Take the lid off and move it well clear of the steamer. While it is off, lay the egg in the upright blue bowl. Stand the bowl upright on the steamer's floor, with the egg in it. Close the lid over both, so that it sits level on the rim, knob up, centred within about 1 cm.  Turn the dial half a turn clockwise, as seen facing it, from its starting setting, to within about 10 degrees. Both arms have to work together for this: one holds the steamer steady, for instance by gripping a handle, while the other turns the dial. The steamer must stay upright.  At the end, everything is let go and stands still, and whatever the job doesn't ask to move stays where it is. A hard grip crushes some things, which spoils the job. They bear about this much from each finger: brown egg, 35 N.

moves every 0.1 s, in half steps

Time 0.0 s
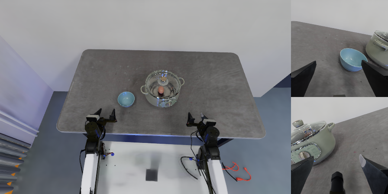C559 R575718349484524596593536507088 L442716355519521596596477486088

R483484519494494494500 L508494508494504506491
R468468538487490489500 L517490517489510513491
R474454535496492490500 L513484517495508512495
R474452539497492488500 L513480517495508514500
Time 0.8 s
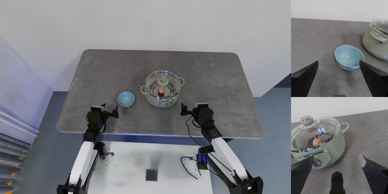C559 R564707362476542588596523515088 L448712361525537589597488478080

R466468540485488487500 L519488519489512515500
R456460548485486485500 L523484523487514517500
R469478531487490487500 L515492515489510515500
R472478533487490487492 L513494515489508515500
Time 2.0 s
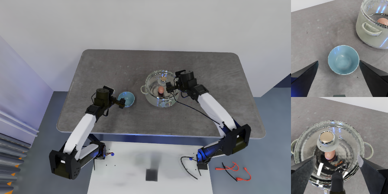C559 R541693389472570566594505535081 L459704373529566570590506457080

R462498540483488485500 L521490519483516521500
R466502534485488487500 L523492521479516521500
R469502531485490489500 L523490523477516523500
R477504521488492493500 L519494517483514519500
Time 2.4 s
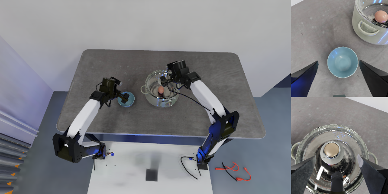C559 R535692397474577558591501541081 L464701378526577559584512448080

R485506513490494494500 L514498509485512517500
R486504509492496496500 L515496511487512517500
R486506509494496496500 L517494513487512515500
R488506507496496496500 L512498509489510513500
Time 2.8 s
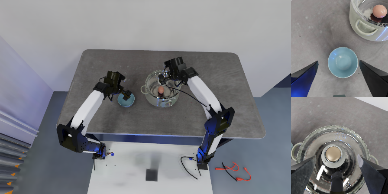C559 R532692399474580555590500543081 L467699381522583551580515441080

R492506506 L508502506490508508500
R492504506 L508502506490506508500
R492504506496500498500 L508500508490506508500
R492506504 L510500508490508510500
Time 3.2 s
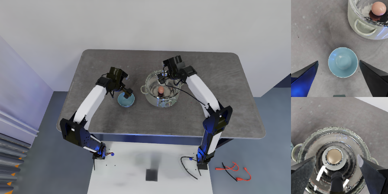C559 R531692400474580554590499544081 L468698383520586547577516438080

R494506504496498498500 L508500506490508510500
R496506504 L506502502494506506500
R498506502 L502506498
R498506500 L502506500
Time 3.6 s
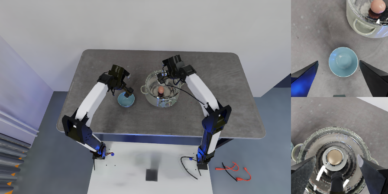C559 R531692400475581553590499545081 L469698383519588544575516436080

R498506502 L502506500
R498506502 L502504500
R498506502 L502504500
R500506500 L502504500
R500506500 L502504500
R500506500 L502504500
R498504500 L502504500
R498504500
R500504500
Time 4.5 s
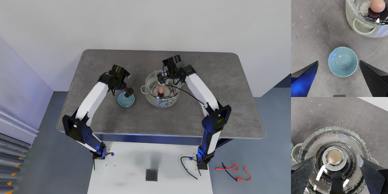C559 R531692400475581553590499545081 L469699383518588543574516435080

R500504502
R498504502
R498504500
R498504500
R498504500
R498504500
R498504500
R498504500
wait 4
R496512502492500496500
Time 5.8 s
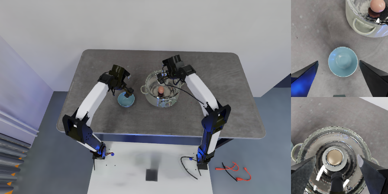C559 R530692401475582552589499545081 L469699383518588543574516435080

R492522506484500493500
R492536504475500487500
R494540500473500487500
R498536498477500489500
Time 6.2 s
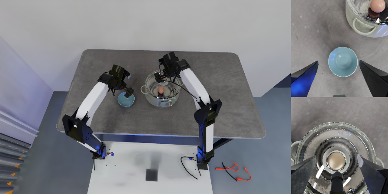C559 R528697402479588542589499545081 L469699383518588543574516435080

R502530496486500493500
R502522496494500496500
R500518498
R500518500
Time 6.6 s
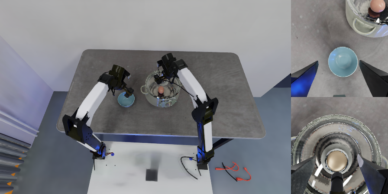C559 R528703402482592536589500545081 L469699383518588543574516435080

R500512502
R500508504
R500506502
R500502502502500500460
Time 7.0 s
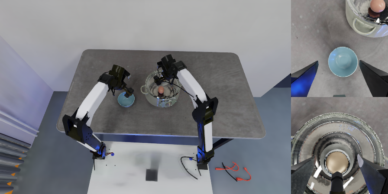C559 R528705402482591536589500545074 L469699383518588543574516435080

R502498500502500500460
R502496500502500500460
R502496500502500500460
R502496500502500500460
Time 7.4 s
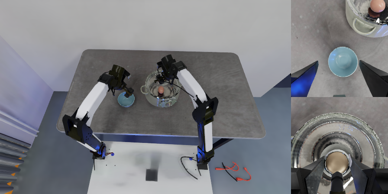C559 R528705402482591536589500545045 L469699383518588543574516435080

R502496500502500500460
R502496500502500500460
hold
R502496500
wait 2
